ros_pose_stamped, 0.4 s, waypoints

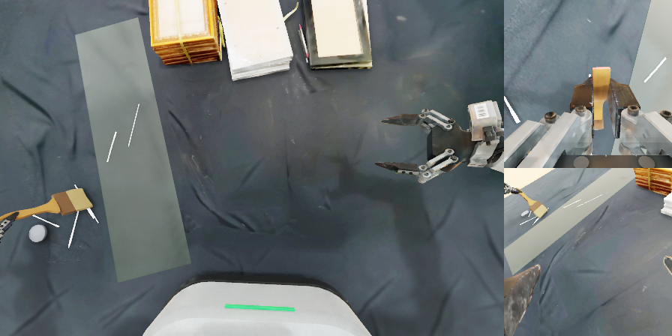R 400 -233 309, 18 90 -41, 90 -32 -31, 101. L 228 677 159, 70 10 -70, 54 -72 44, 11. Camera 302 -1 701, 11 4 -99, 1 -100 -4
right_pose: {position: {x: 0.3998, y: -0.2329, z: 0.3087}, orientation: {x: -0.730, y: -0.414, z: -0.356, w: 0.412}}
right_gripper: {position: 0.1014}
left_pose: {position: {x: 0.2276, y: 0.6765, z: 0.1591}, orientation: {x: 0.849, y: 0.362, z: 0.373, w: 0.097}}
left_gripper: {position: 0.0112}

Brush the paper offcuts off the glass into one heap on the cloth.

right_pose: {position: {x: 0.3998, y: -0.2329, z: 0.3087}, orientation: {x: -0.731, y: -0.413, z: -0.355, w: 0.412}}
right_gripper: {position: 0.1010}
left_pose: {position: {x: 0.1955, y: 0.7240, z: 0.1530}, orientation: {x: 0.862, y: 0.335, z: 0.364, w: 0.106}}
left_gripper: {position: 0.0000}
